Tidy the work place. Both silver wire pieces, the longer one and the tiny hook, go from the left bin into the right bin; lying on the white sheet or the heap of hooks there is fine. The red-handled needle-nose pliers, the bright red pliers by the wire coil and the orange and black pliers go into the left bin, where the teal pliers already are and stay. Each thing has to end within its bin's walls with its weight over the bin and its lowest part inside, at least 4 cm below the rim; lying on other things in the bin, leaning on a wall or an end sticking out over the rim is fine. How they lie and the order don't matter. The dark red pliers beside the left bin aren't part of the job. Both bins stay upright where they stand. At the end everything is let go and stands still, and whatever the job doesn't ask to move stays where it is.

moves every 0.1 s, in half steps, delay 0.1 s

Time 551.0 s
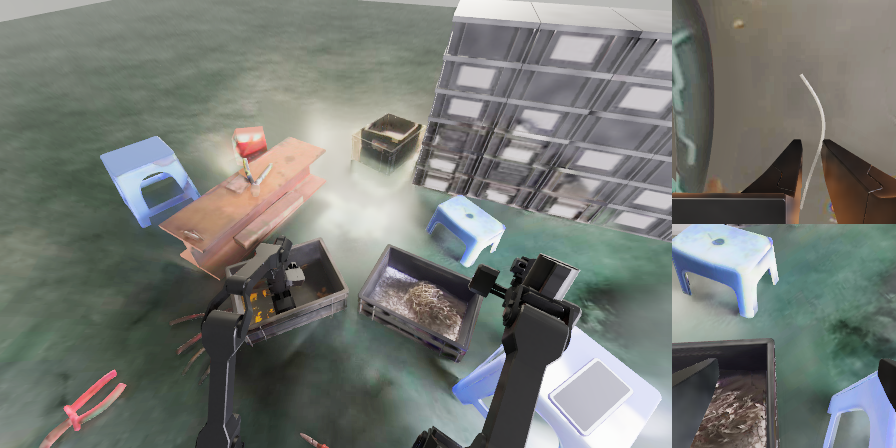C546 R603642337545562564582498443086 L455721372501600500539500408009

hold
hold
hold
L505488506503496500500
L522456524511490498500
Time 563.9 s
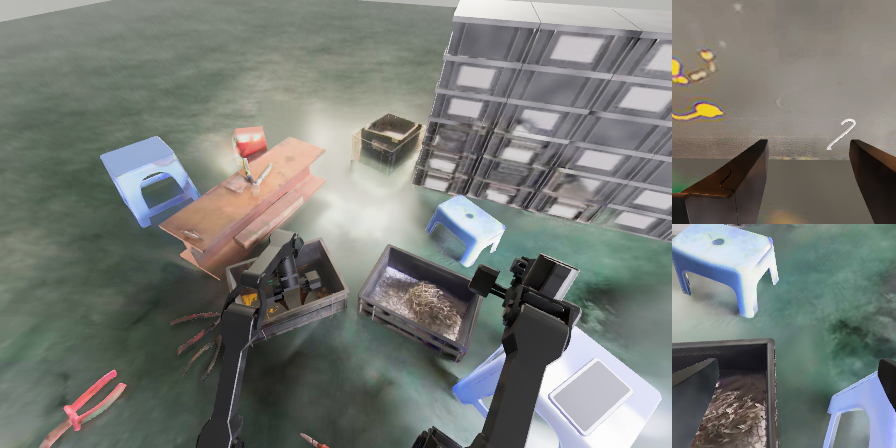C546 R603642337545562564582498443086 L467714361511594467593501537044

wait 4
L503504500503500502500
L510512500512500507500
L516522502523498509500
L521528498531496512500
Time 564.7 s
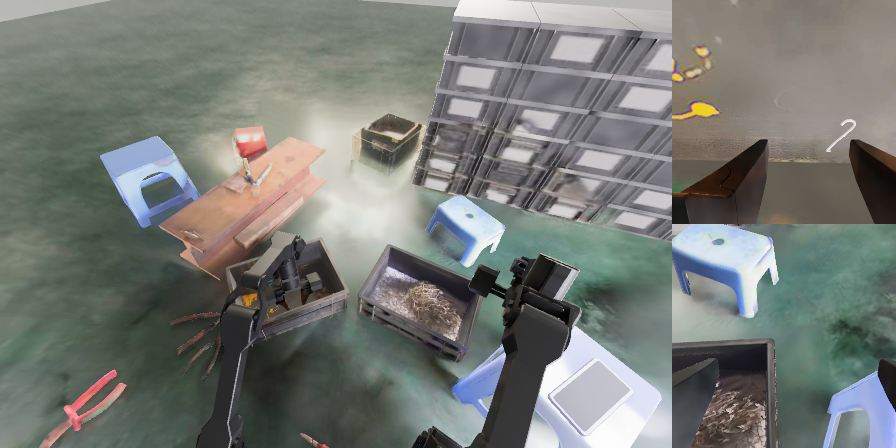C546 R603642337545562564582498443086 L468715361509596472593502537044

L522526496533496512500
L518522496529494508500
L512512497519496504500
L504504498509498501500
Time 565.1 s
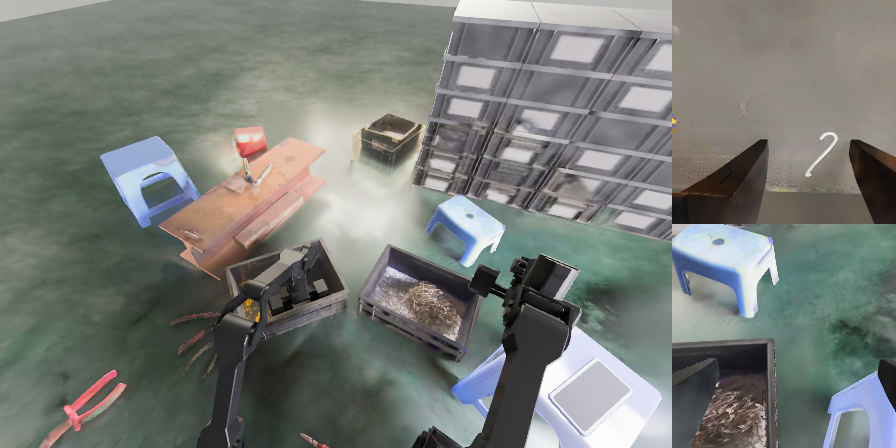C546 R603642337545562564582498443086 L472720360503600492592501540044

hold
hold
hold
hold
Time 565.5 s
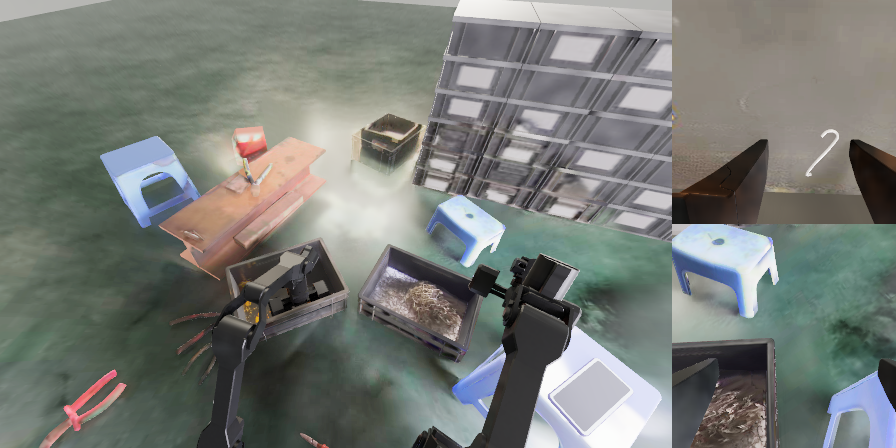C546 R603642337545562564582498443086 L472720360502600494591500541044

L500500500500500500495
L500500500500500500495
L500500500500500500492
L498500499500500500492
L502498501500500500492
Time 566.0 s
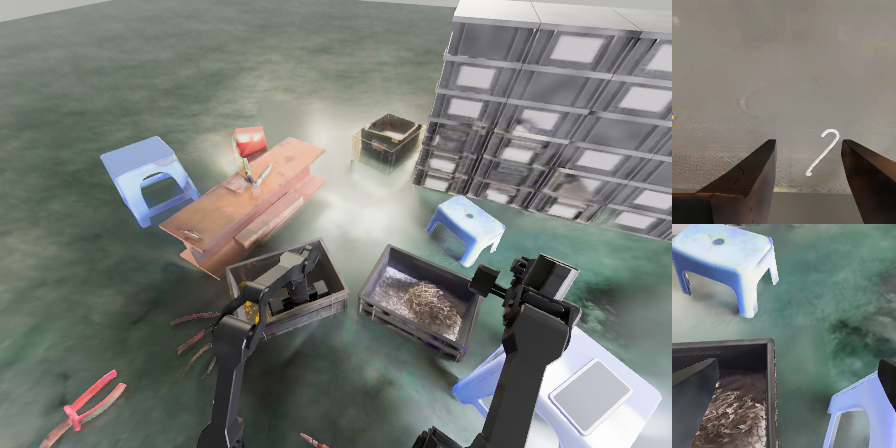C546 R603642337545562564582498443086 L472720360502600494591500540031

L501500498500500500492
L500500500500500500492
L498502499500500500496
hold
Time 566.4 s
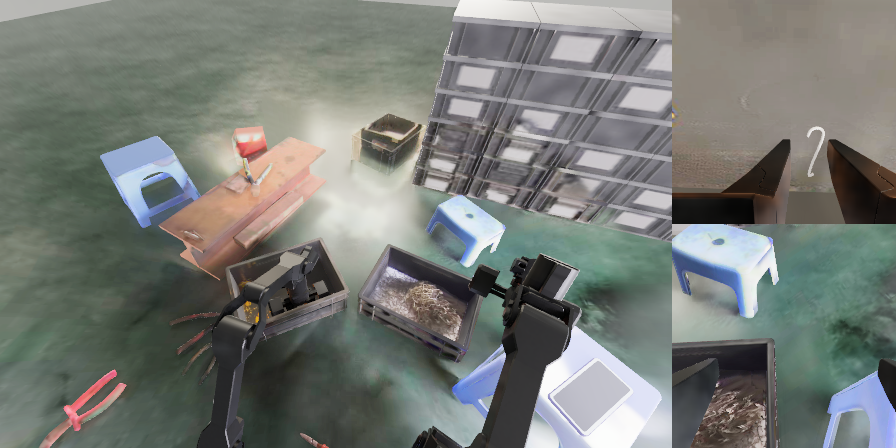C546 R603642337545562564582498443086 L472720359502600494591500540018

hold
hold
hold
hold
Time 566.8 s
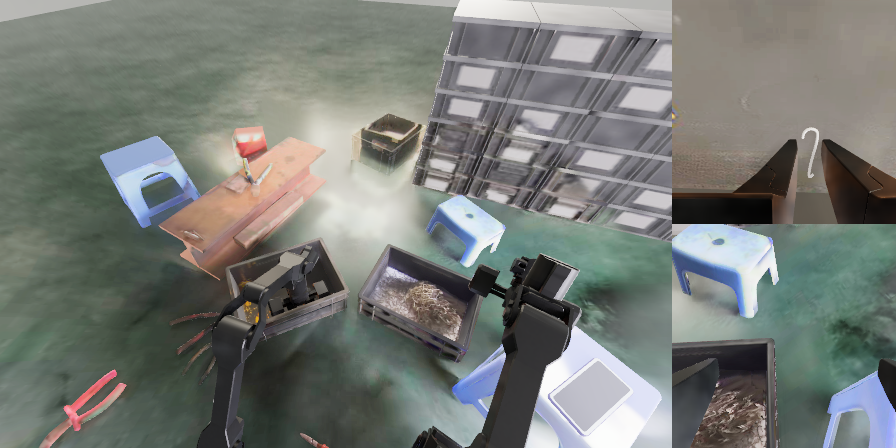C546 R603642337545562564582498443086 L472720359502600494591500540013

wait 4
L500500500500500500495
L500500500500500500495
L500500500500500500495
L502500501500500500495
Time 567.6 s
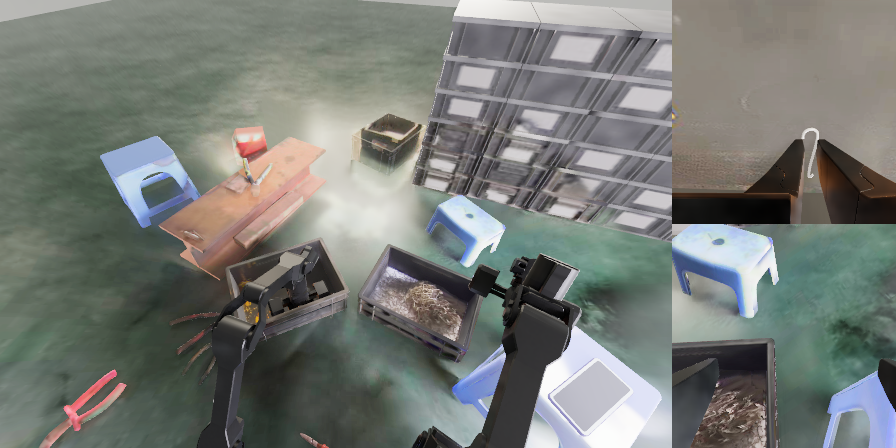C546 R603642337545562564582498443086 L472720360502600494591500540007

L500500500500500500495
L500500500500500500495
L500500500500500500495
L500500500500500500508
L502490507501500498500
L514458525508504499500
L525414543518506496500
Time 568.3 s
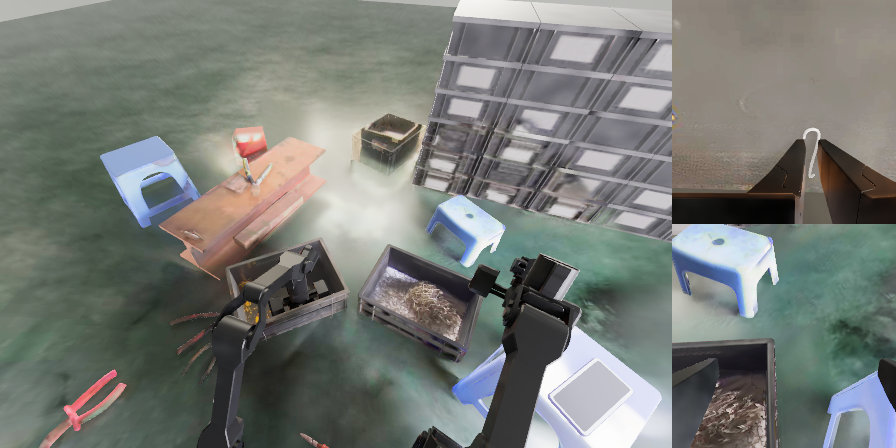C546 R603642337545562564582498443086 L473719361503600496592499540006

L532376551525508493500
L535350548529508491500
L530344534530510492500
L525356520527508493500
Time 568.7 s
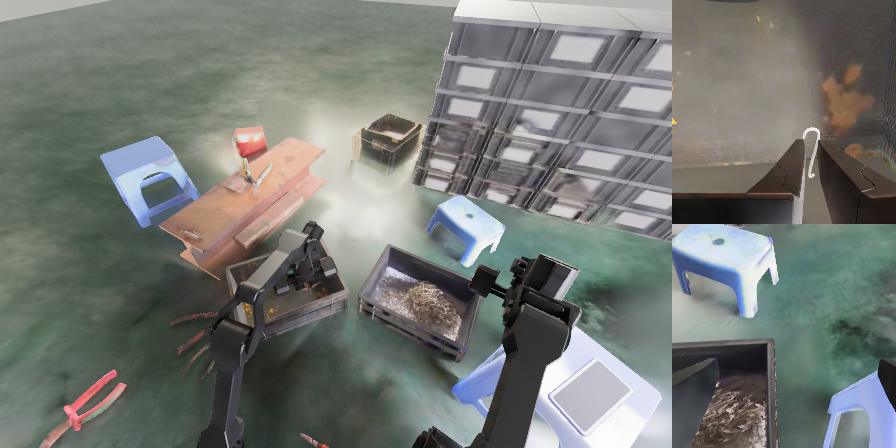C546 R603642337545562564582498443086 L479695371507599512593489535006

L517384507522506494500
L509426501512504497500
L501470498
hold
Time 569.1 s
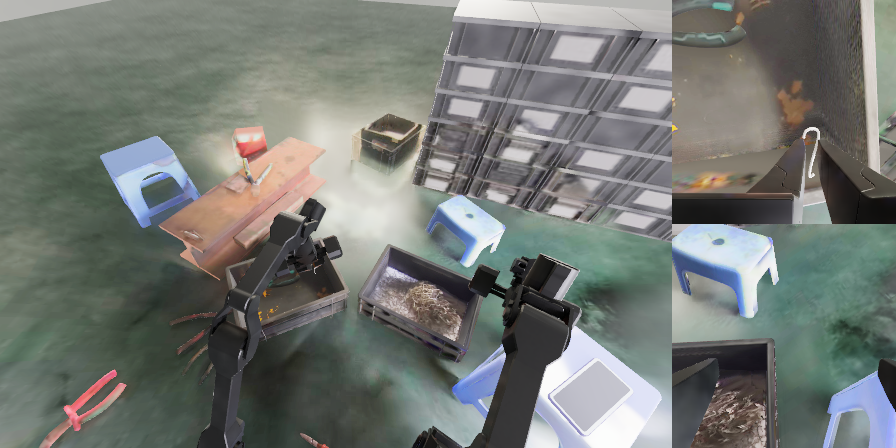C546 R603642337545562564582498443086 L483674373512596524594481529006

hold
hold
hold
L518506506504506501500
L564514521514518501500
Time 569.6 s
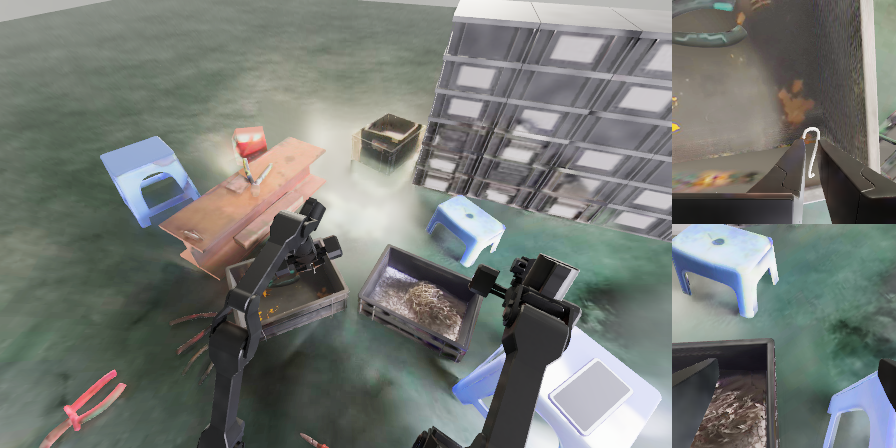C546 R603642337545562564582498443086 L483674373511596524594482528006

L629524534526534499500
L686532534536548499500
L719532518541554498500
L730534494542554496500
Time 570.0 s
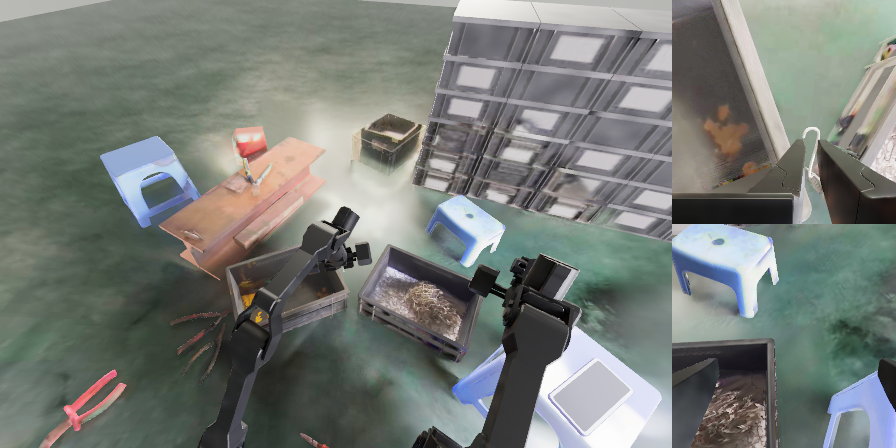C546 R603642337545562564582498443086 L510680379520590538598478499006

L715528473539550494500
L676522462530540492500
L610512468519524494500
L541506488508508499500
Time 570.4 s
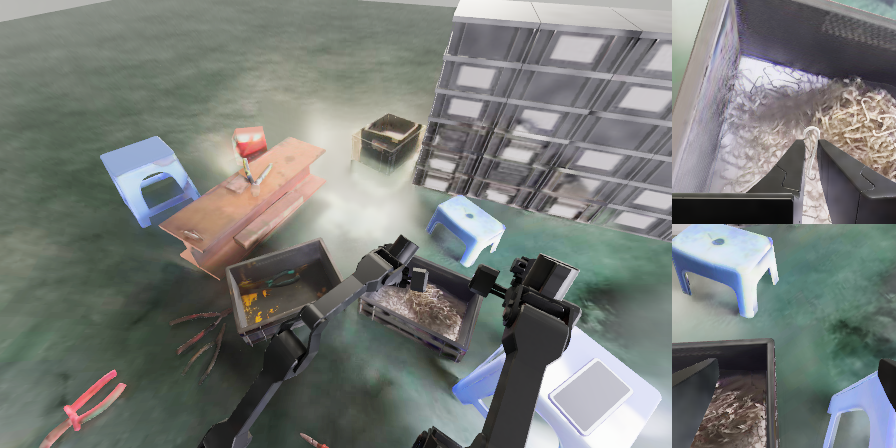C546 R603642337545562564582498443086 L550687373538579548590479463006

L508500499
L498498503
hold
hold
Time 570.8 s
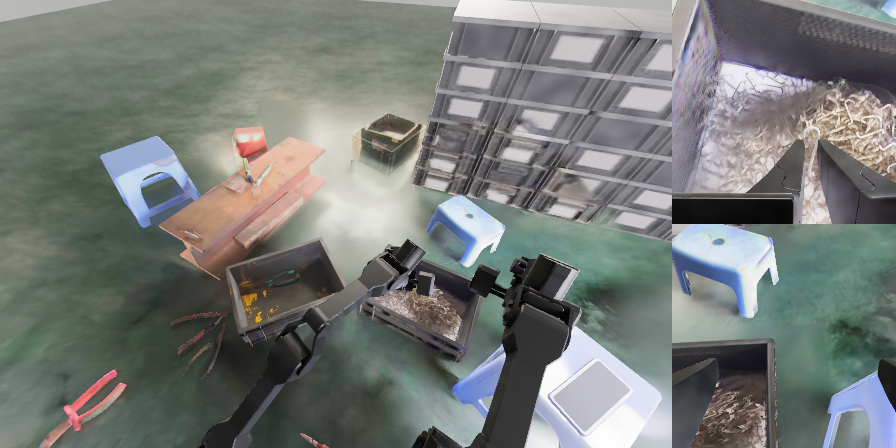C546 R603642337545562564582498443086 L552688373539578550590480461006

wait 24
L514560501499508509500
L537672497496520522500
L538706488496524526500
L518626489497514518500
L504526498
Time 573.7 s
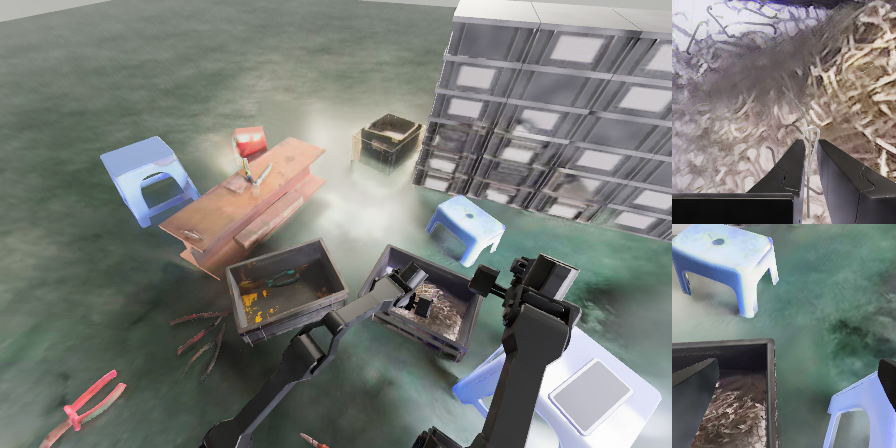C546 R603642337545562564582498443086 L557716371534583543587490451006

L502496501
L501500498
hold
hold
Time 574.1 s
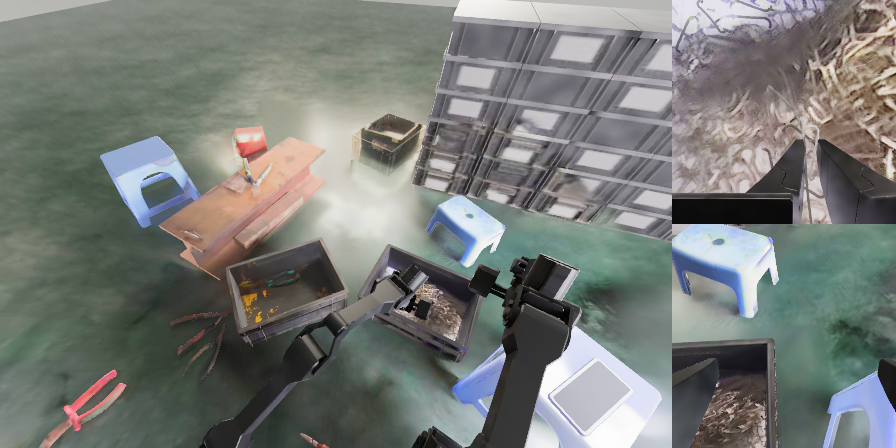C546 R603642337545562564582498443086 L557717371534583543586491450006

hold
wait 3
L500500500498500499540
L500496500500500497540
L496486495500500500540
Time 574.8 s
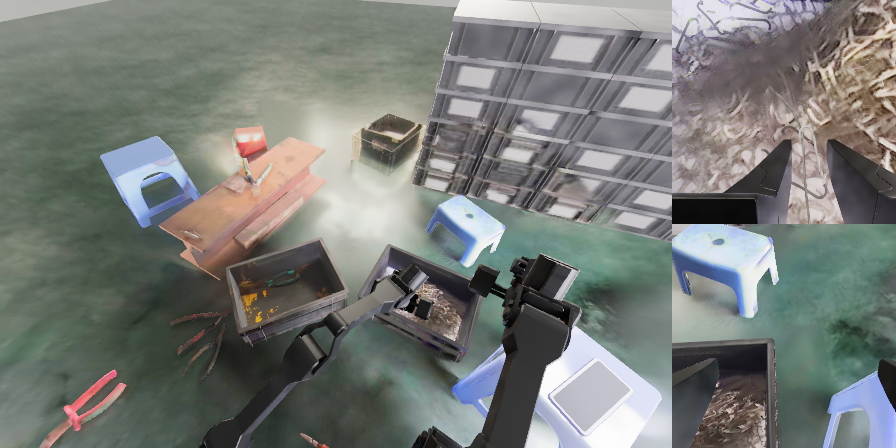C546 R603642337545562564582498443086 L557716371534583543586490451030

L493476492500500500540
L499480492500500500531
L498482493500500500514
L496478492
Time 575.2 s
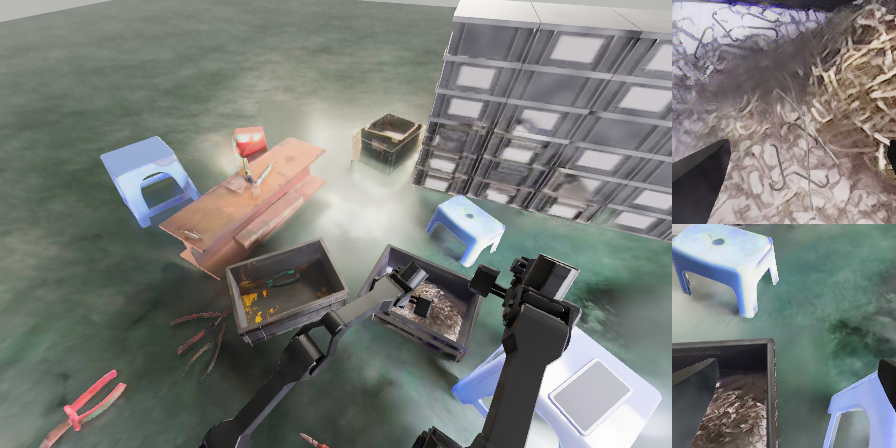C546 R603642337545562564582498443086 L556713370534583544587491451085

L491474491
L495480494
L497492498
L497502500
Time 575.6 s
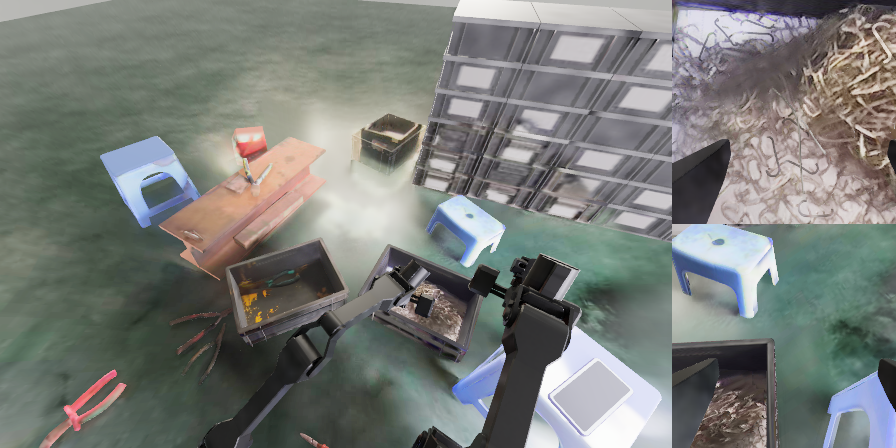C546 R603642337545562564582498443086 L556708369534583544586490451085

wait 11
L500458503504500495500
L499378502512500487500
L498354499515500483500
L500412497508500489500
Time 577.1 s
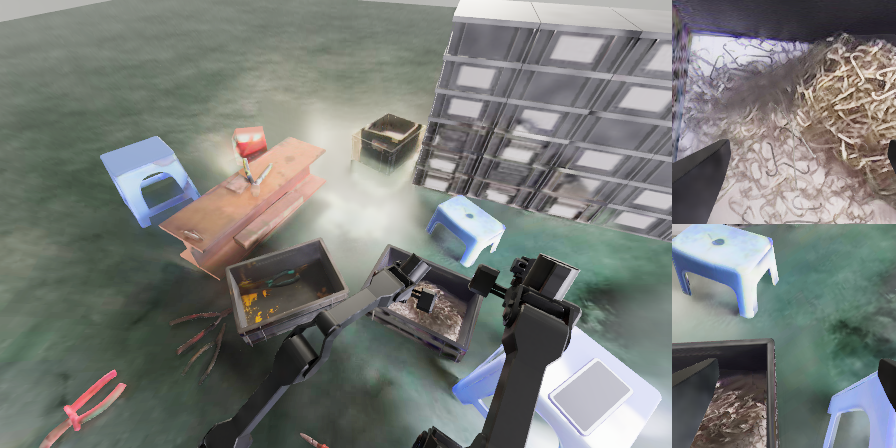C546 R603642337545562564582498443086 L556695369538579547586488450085

L500480497
L500510497
L500504500
hold
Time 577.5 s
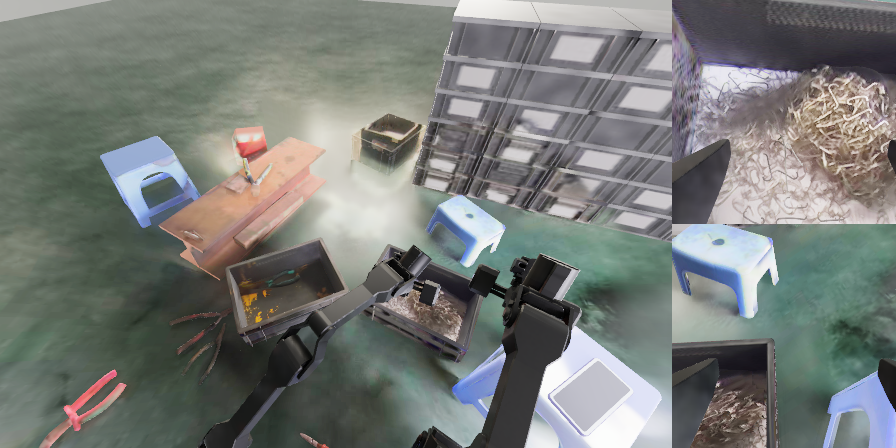C546 R603642337545562564582498443086 L556688369541577549586487450085

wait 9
L488500506500500503500
L455498524500498507500
L406494551499492514500
L355490570499490519500
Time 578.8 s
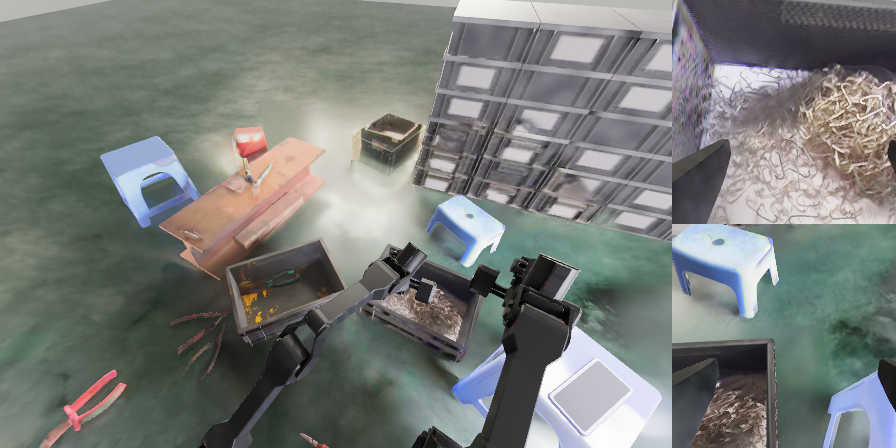C546 R603642337545562564582498443086 L550688372538579549586489451085

L313488574495488524500
L277490565492486529500
L248490547488484531500
L234488519484484528500
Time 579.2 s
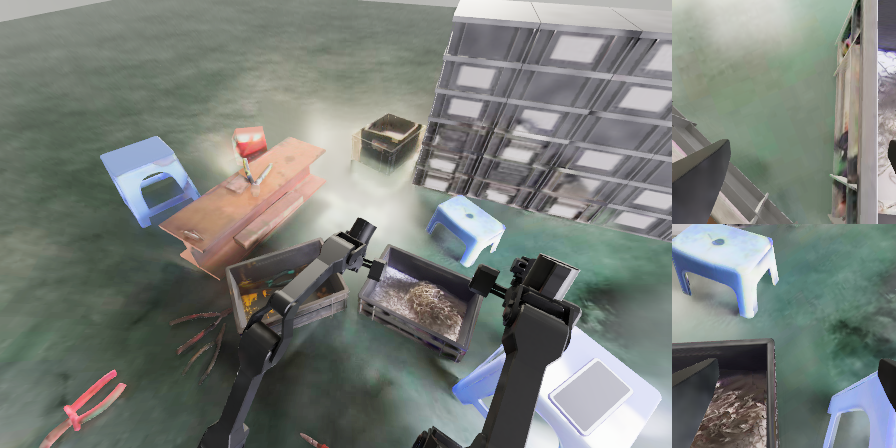C546 R603642337545562564582498443086 L511685386520586548591502459085

L227488487481484526500
L238490453476484522500
L256494421474486518500
L284494399473488513500
